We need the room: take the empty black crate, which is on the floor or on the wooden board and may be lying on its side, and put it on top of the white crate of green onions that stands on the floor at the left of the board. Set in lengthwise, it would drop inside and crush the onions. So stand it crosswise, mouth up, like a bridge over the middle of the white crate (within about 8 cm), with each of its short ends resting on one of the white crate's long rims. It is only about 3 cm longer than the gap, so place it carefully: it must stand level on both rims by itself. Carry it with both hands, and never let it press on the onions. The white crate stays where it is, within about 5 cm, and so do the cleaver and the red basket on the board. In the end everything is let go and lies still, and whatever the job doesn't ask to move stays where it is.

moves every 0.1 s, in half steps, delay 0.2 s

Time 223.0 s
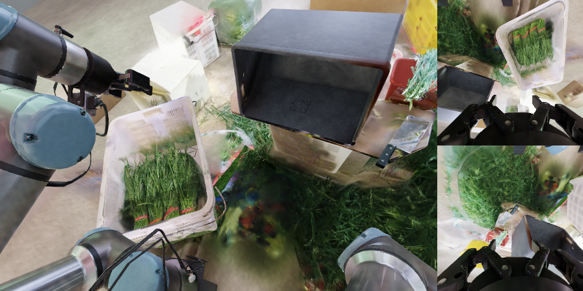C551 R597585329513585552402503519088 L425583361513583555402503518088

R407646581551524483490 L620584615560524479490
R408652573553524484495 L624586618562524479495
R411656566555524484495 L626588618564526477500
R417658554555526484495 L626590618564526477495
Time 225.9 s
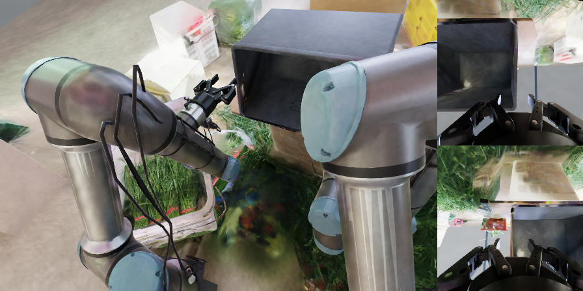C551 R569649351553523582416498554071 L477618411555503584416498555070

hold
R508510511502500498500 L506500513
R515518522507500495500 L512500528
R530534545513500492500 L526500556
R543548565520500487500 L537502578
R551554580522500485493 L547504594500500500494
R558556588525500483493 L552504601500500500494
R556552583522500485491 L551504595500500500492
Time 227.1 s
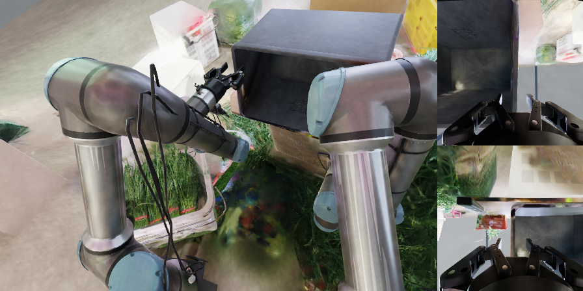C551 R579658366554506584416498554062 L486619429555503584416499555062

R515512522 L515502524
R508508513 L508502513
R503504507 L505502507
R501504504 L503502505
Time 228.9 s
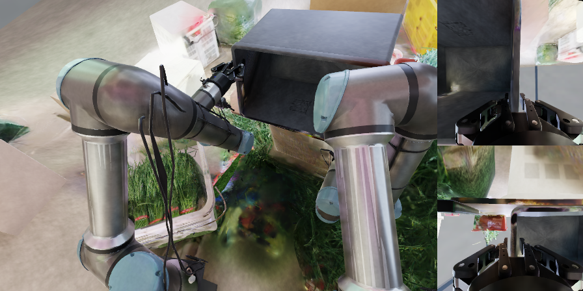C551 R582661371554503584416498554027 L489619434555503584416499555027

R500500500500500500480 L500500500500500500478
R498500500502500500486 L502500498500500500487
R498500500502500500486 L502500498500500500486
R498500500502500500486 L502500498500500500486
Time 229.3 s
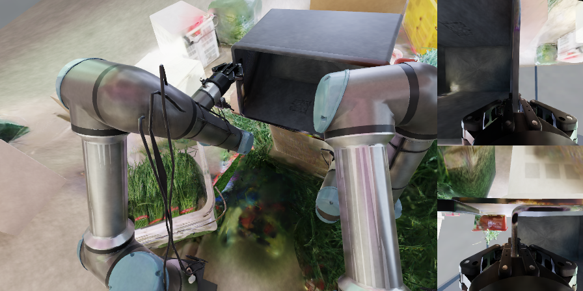C551 R582661371555503584416498555015 L488619434554503584416499554014

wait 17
R498488500496500501490 L506488503495500503490
R496476497491500505490 L509476507491500505490
R495452495484500510490 L514454514484500510490
R493432491478498515490 L517436521478500515490
R490406486468498522490 L524416530468500522490
R487388482462498527490 L527402536460500526490
R483376477455498530490 L531396539453500529490
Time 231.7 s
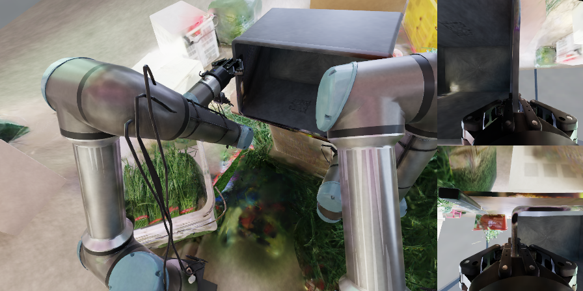C551 R582656370554510583416499555015 L489615436554510584416499554014

R482370473451500531490 L531394539449500531490
R480372471449498533490 L529400537447500532490
R478374470448498535490 L525406534447500532490
R476376474446496534490 L517416533447498532490
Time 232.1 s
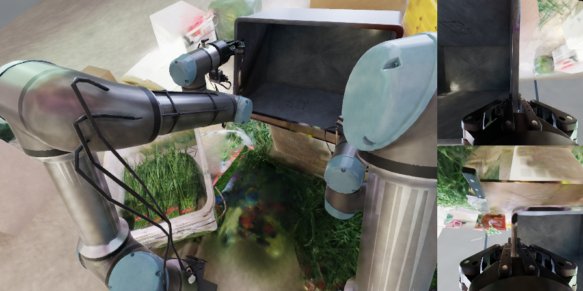C551 R580642369552531580416499555015 L492603441551531580416499554014

R473376478444496536490 L509424532447498532490
R470378483444494536490 L498436530447496532490
R468378485442494538490 L488446528447494532490
R465384491440492537490 L476462525447492532490
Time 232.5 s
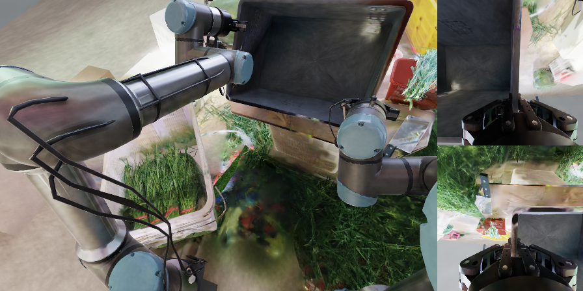C551 R578629367546552572416500554015 L495594446544555571415499553014

R464390495440490537490 L470476524445490532490
R464402501440488535490 L460492522445488530490
R463414507442488534490 L453504519445486530490
R461428514443486532490 L445518516445486528490
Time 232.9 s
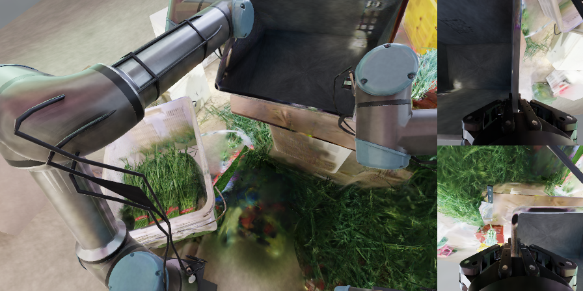C551 R574618367535574558414500551015 L492589450533575557414499551014

R461440520445484530490 L437528513445484528490
R464452527449484527490 L434532508448484525490
R465460529452484525490 L434534506452484523490
R472468528461486520490 L441530501459486518490
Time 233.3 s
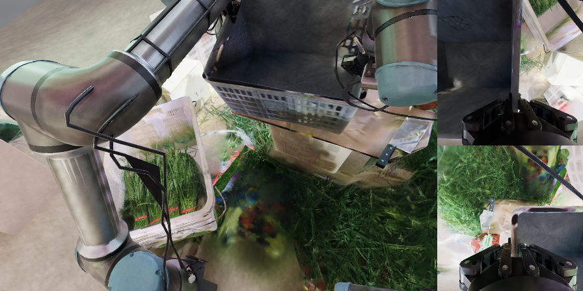C551 R569608368519591537411500545015 L485592453519591537411500545014

R476474527465488517490 L447526500465488515490
R483482522476492511490 L462518498476492511490
R490488515485496506490 L476510498485494506490
R494492511493498503490 L486504500491496503490
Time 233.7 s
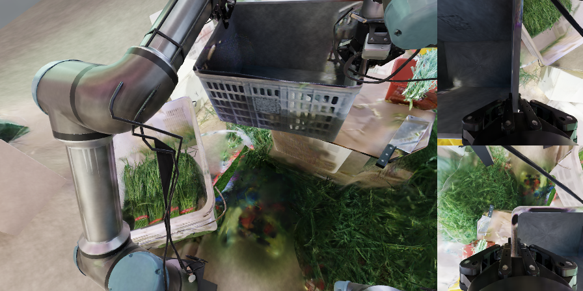C551 R566605371510597524409500541015 L479595453510597524409500541014

R497496508 L494500499
R497498506
R499498504
R499500504
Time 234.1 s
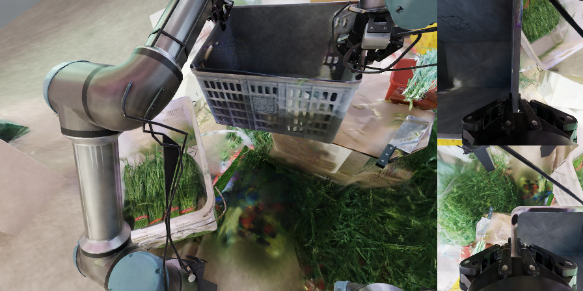C551 R565604372508598519408500539015 L477596453508598519408500539014

R499500504
R499500504
R499500504
R499498504
R499500504
R499500504
R499500504
R499500504
R491498505500498500490 L486500496
R485498508498494500490 L471500490500496500490
R470498510498490500490 L445502478500492500490
R457496514498486500490 L422500466498488500490
R441496515496482499490 L394500452498482500490
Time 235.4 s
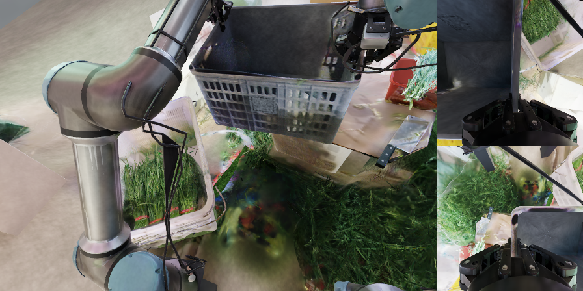C551 R564604372508598519408500539015 L475597452508598518408500538014

R428496520496478499490 L369502442496476499490
R414496523494474499490 L349504431496472499490
R403496526494470499490 L334506422496470499490
R393496526494468499490 L325506415496468499490
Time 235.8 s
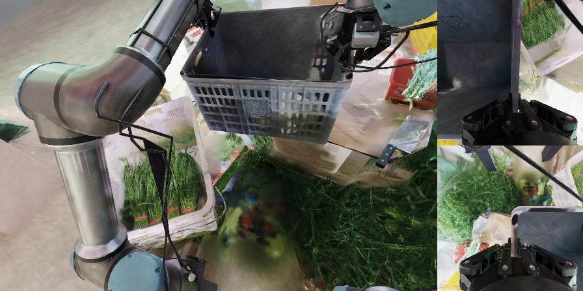C551 R558603374507598518405501532015 L464598447506598518405500532014

R387496527494468499490 L319506412494468499490
R381496527494468499490 L316506408494468497490
R376496528494468499490 L316506408494468497490
R371498527494468499490 L316506406494468497490
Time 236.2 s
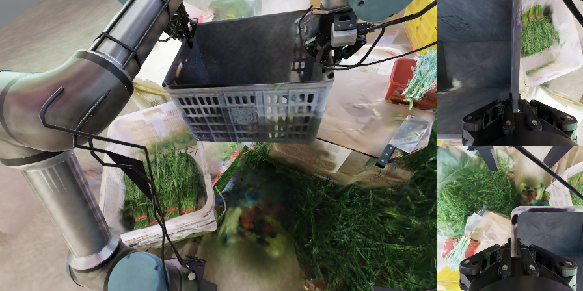C551 R546603376505599516402502520015 L443599438504599516402501520014

R366498528494470499490 L316506406496470499490
R360498528494470499490 L316504406496470499490
R357500525494470499490 L316504406496470499490
R353500524494472499490 L316504408496472499490
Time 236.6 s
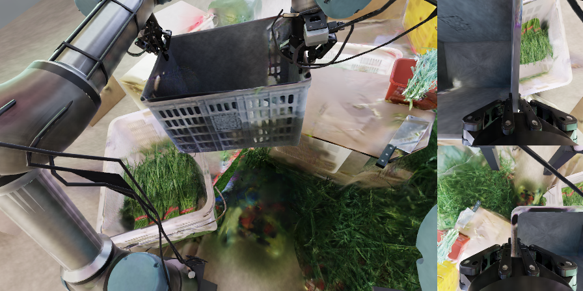C551 R531602379503599514400502507015 L421600427503599514400502507014

R347500522494472501490 L316504408496472499490
R341502519496474501490 L315504410496474499490
R338502516496474499490 L313504411496474499490
R330502511496476499490 L313504413496476499490
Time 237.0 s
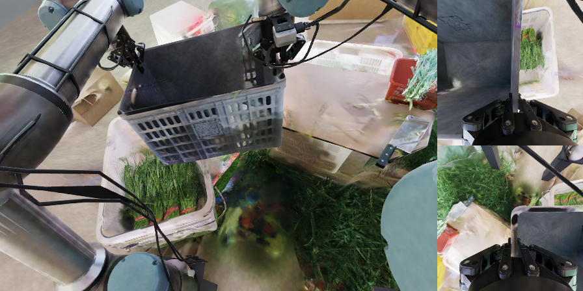C551 R511602382502599512400503493015 L396601415501599512400502493014

R327504508496478499490 L311504415496478499490
R321504504496480499490 L310502419496480499490
R318504499496482499490 L308502421496482499490
R313506492498486500490 L307502426498486500490
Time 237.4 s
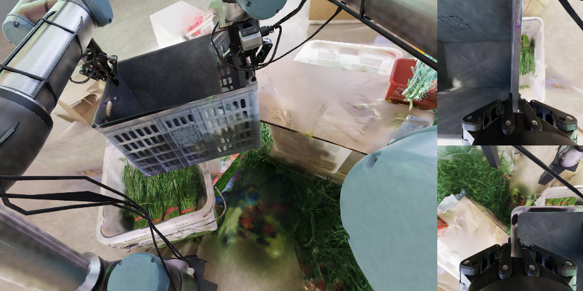C551 R494602384501599511401502485015 L376602406501599510401502484014

R310506488498488500490 L304502430498488500490
R309508481498490500490 L307502439498490500490
R310508475498492500490 L308504443500492500490
R320516473 L321510451
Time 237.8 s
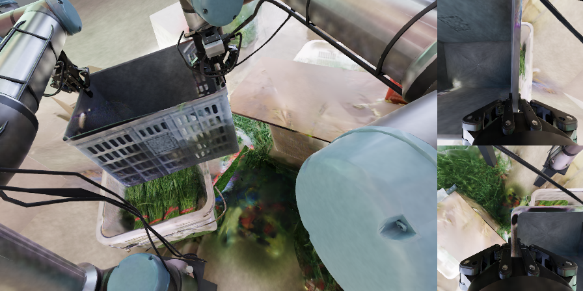C551 R472602383500600509402502478015 L353602397500600509402502478014

R332522471 L332518459
R360538473 L363532467
R386550477 L388544475
R421556484 L423548484
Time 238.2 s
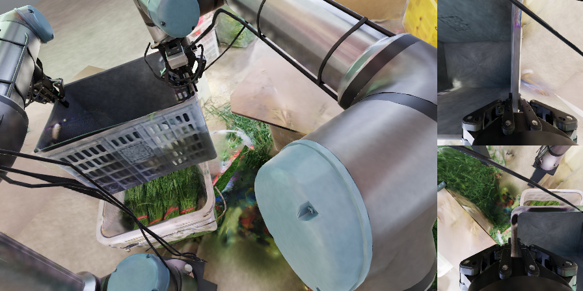C551 R450603380500600509403502476015 L331604391500600509403502475014

R447556490 L451550491
R468544495 L470538496
R482532499 L484528496
R490520500 L492516499
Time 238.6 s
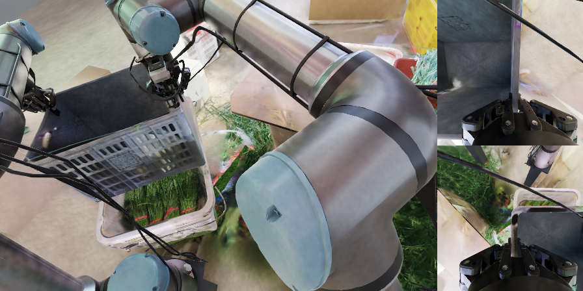C551 R440609377500600509403502475015 L320609388500600509403502475014

R494512501 L496508499
R496508501
R498506502
R498506502
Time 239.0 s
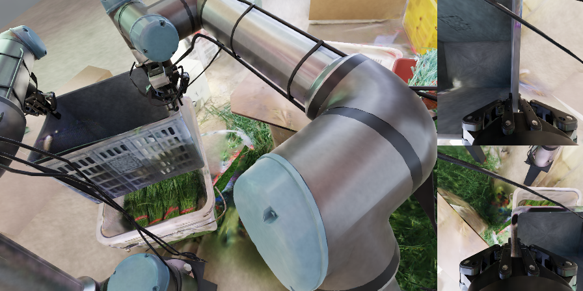C551 R438611377500600509403502475015 L319612388500600509403502475014

R498506502
R498506502
R498504502
R498504502
R498504502
R498504502
R498504502
R498504502
R498504502
R494512499 L496506499
R488520498 L490512499
R488530496502502500490 L490520499
R488536496 L490526499500502500490
R490536499 L494526499
R494532499 L496526499
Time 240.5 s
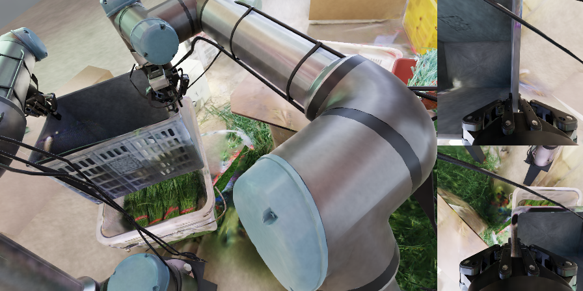C551 R438613377500600509403502476015 L318613388500600509403502475014

R496524499 L498524500
R498520500 L498520500
R498514500 L500514500
R498510502 L500510500
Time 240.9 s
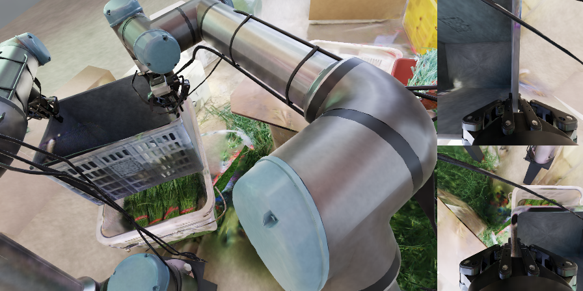C551 R437617377500600509403502476015 L317616388500600509403502476014

R498504502 L500504500
hold
hold
hold
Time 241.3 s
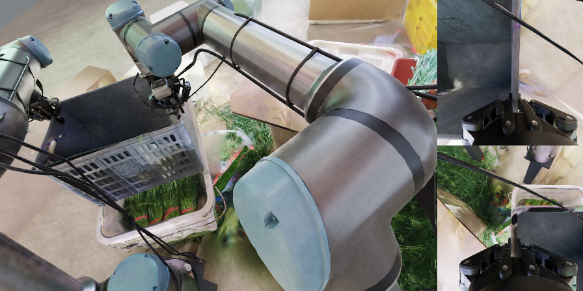C551 R437619377500600509403502476015 L317618388500600509403502476014

R498500502500500500540 L500500500500500500540
R498500502500500500540 L500500500500500500540
R498500502500500500540 L500500500500500500540
R498500502500500500540 L500500500500500500540
R500504502500500500536 L498500500500500502535
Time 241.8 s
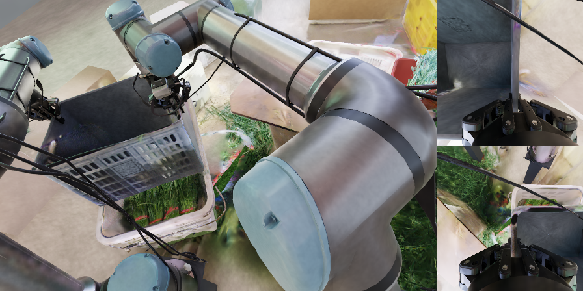C551 R437619377500600509403502476020 L318618388500600509403502476020

R500504502500500500522 L498500500500500502520
R500504502500500500508 L498500500500500502508
R500504502500500500507 L498500500500500500508
hold
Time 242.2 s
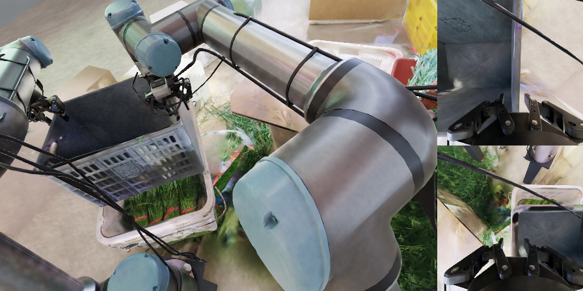C551 R437618377500600509403502476058 L318618388500600509403502476057

hold
hold
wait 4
R500482498 L500484498
R501464496 L501466496
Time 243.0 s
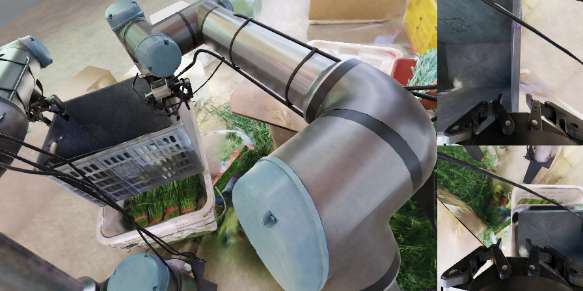C551 R436619377500600509403502476062 L317618388500600509403502476062

R501426492 L501430492
R500394490 L501398490
R500372488 L502374488
R500360486 L502360486
R498372486 L502370488
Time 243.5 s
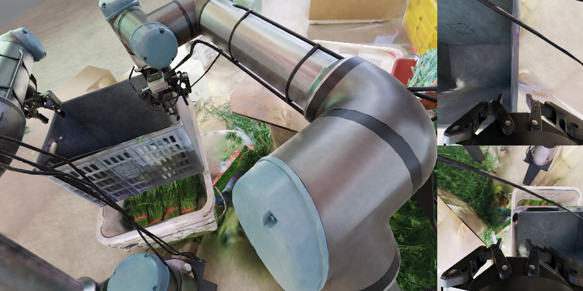C551 R437612376500600509403502476062 L317611387500600509403502476062

R498384488 L502384488
R500418490 L501416490
R499448494 L501446494
R499472496 L501470496
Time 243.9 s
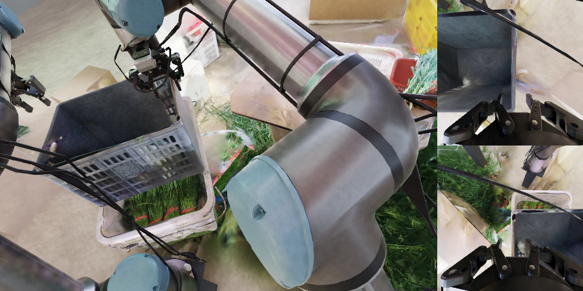C551 R437597375500600509403502476062 L317596386500600509403502476062

R499486496 L500486498
R498492498 L500494500
R498496498
hold
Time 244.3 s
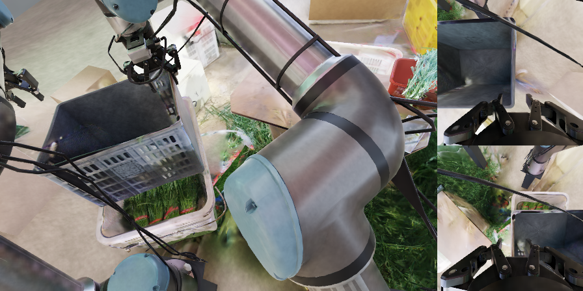C551 R437592374500600509403502476062 L318591386500600509403502476062

hold
hold
hold
hold
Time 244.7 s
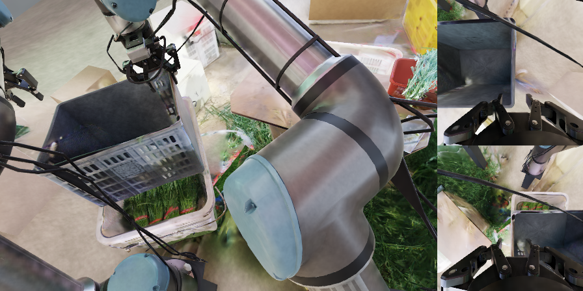C551 R437591374500600509403502476062 L317590386500600509403502476062

hold
hold
hold
hold
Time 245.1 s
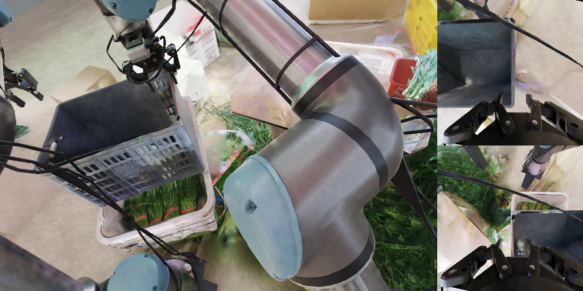C551 R437591374500600509403502476062 L317590386500600509403502476062

hold
hold
hold
hold
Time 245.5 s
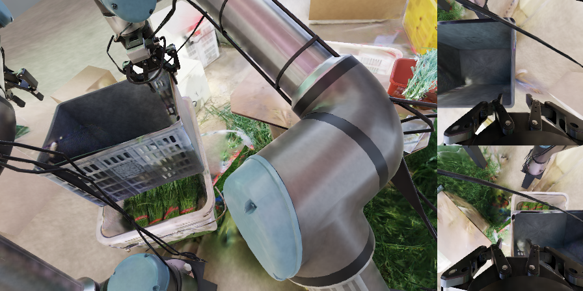C551 R437592374500600509403502476062 L317590386500600509403502476062

hold
hold
hold
hold
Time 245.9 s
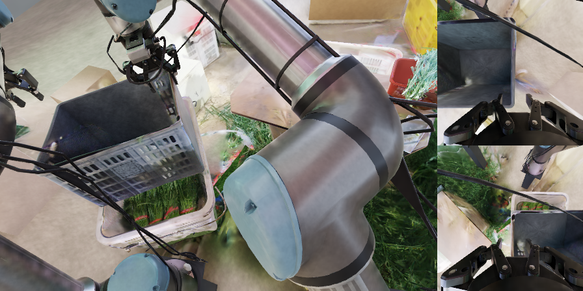C551 R437592374500600509403502476062 L317590386500600509403502476062

done
